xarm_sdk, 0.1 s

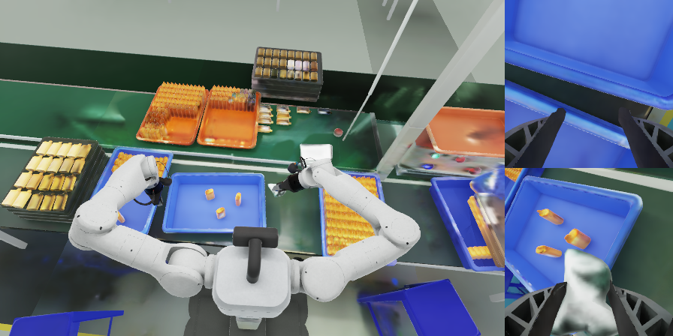R 408 -89 215, 12 62 -78, 49 -72 -50, 41. L 359 430 148, 1 1 -100, -93 -36 -1, 57. Camera -189 10 1273, 55 1 -83, 5 -100 2
right.set_servo_cartesian([408.4, -89.0, 215.4, -147.5, -22.9, 20.2])
right.set_gripper_position(422)
left.set_servo_cartesian([359.4, 429.5, 148.0, -179.5, 0.2, -69.0])
left.set_gripper_position(590)

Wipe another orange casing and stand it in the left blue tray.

right.set_servo_cartesian([408.4, -89.2, 215.3, -147.5, -22.8, 20.2])
right.set_gripper_position(0)
left.set_servo_cartesian([373.3, 363.0, 147.1, -180.0, 0.1, -75.4])
left.set_gripper_position(604)
